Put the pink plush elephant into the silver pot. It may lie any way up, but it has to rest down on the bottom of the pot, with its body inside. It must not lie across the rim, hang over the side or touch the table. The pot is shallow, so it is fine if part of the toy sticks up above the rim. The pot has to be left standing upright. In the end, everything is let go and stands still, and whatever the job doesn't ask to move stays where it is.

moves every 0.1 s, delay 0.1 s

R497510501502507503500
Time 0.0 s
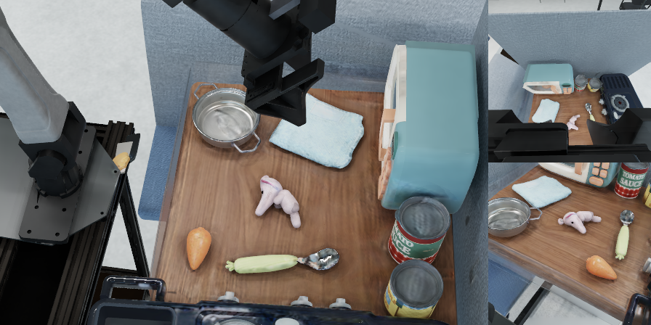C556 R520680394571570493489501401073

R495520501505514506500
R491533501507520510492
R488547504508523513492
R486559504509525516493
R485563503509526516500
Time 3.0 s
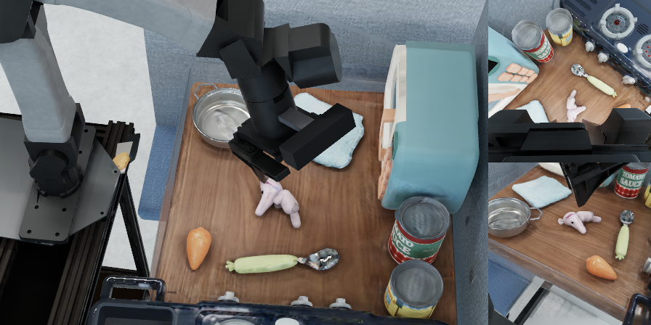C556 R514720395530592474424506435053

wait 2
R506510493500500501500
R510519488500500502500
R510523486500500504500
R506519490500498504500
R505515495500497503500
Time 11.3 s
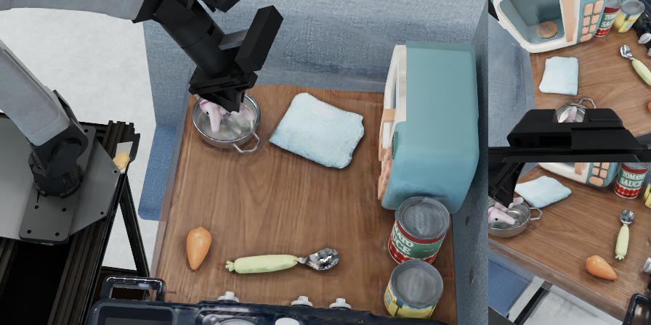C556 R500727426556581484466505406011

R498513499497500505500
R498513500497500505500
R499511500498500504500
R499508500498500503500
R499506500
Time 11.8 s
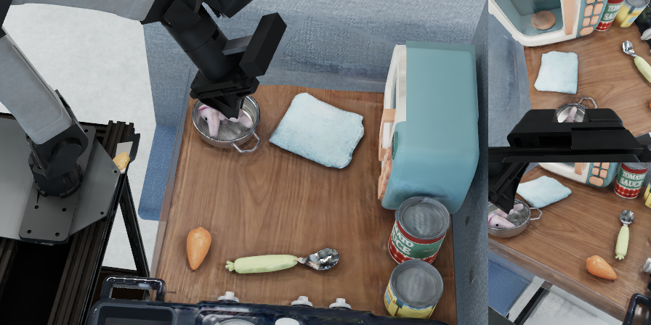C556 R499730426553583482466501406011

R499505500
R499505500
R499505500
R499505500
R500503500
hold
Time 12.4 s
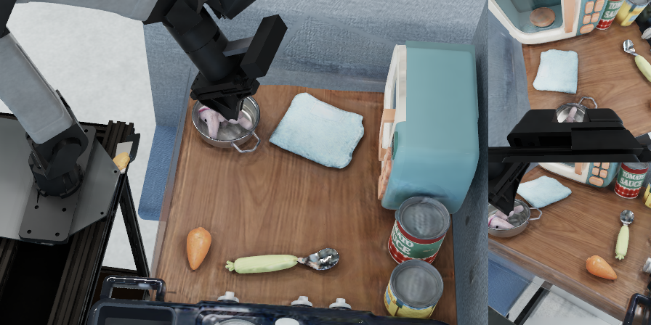C556 R499731426552583481466499406011

hold
hold
hold
hold
R501499500501500500535
R501499500501500500535
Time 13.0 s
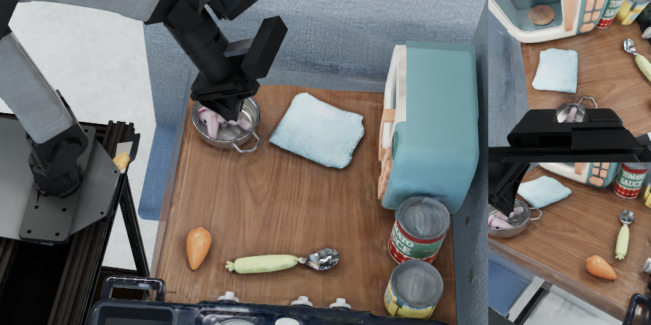C556 R499732426551584480466499406017

R501499501501500500524
hold
hold
hold
hold
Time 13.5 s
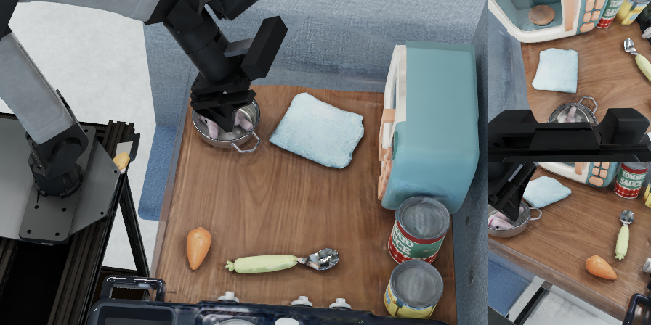C556 R499732426551584481466499406046

hold
hold
R503490501502500496500
R505481503504500493500
R507463504508500486508
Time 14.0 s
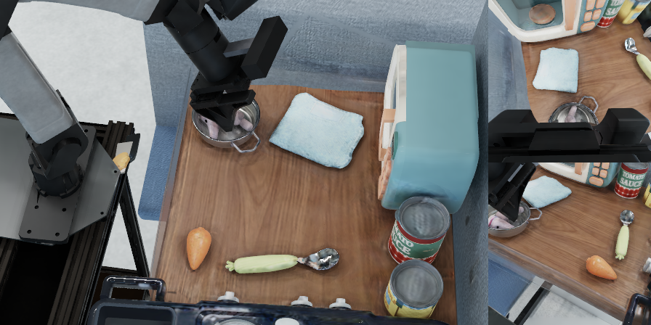C556 R499731426551584482467500406046

R508449505511500481508
R506442503513500478525
R503443501512500479520
R501463500508500486510
R500482499504500493500
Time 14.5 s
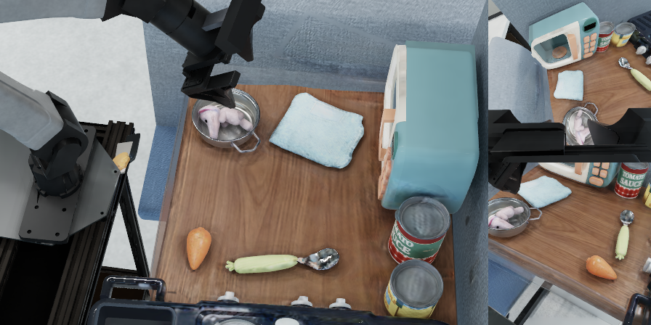C556 R501712428572570494470523407075

R500495499
R500497499
R500497499
R500497499
R500497499
R500498499
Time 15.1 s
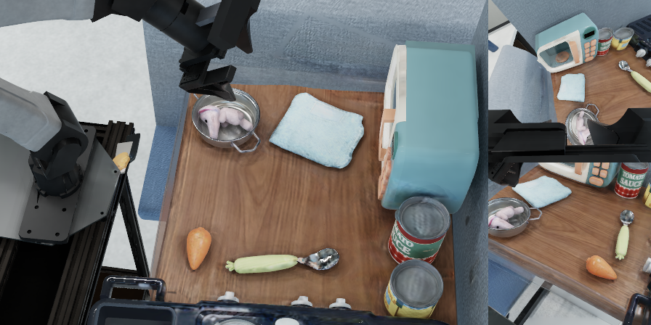C556 R501709428574567495471526408075

hold
hold
hold
hold
hold
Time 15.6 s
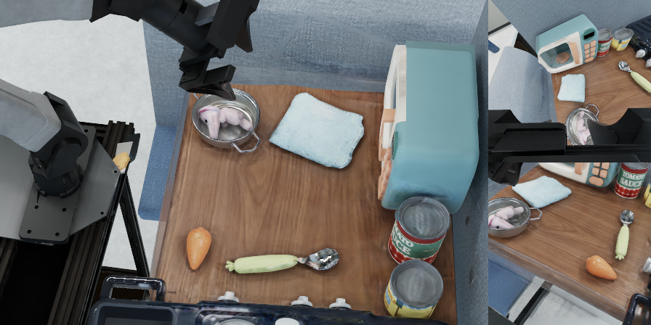C556 R501709428574567495471526408075

hold
hold
hold
hold
hold
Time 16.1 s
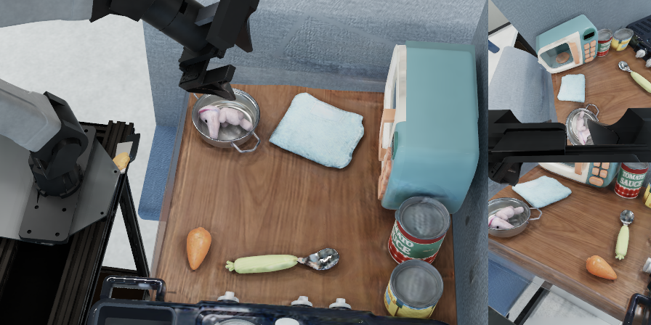C556 R501709428574567495471526408075

hold
hold
hold
hold
hold
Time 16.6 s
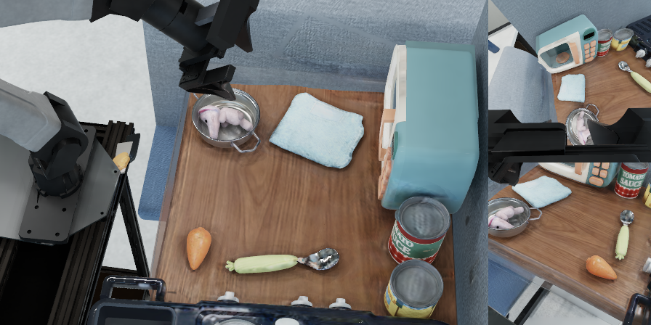C556 R501709428574567495471526408075

done
